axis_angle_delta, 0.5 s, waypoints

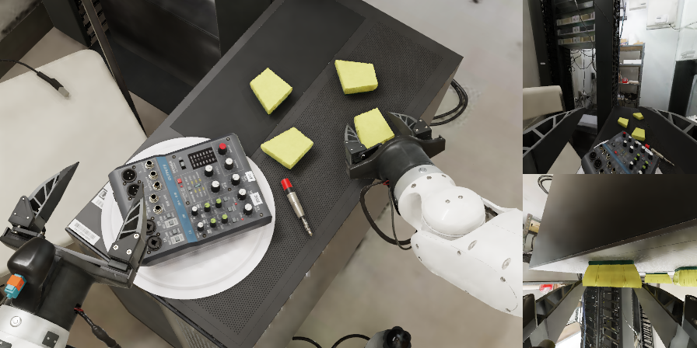R 571 -256 35, 90 10 -42, -11 99 -1, 67. L 436 123 250, 85 -52 0, -52 -85 6, 79. Camera 111 16 902, 42 -9 -90, -21 -98 0

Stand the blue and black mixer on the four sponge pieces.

right position: -3.5 -0.3 3.9; rotation: -0.63 0.30 -0.71 0.1; gripper: 6.8
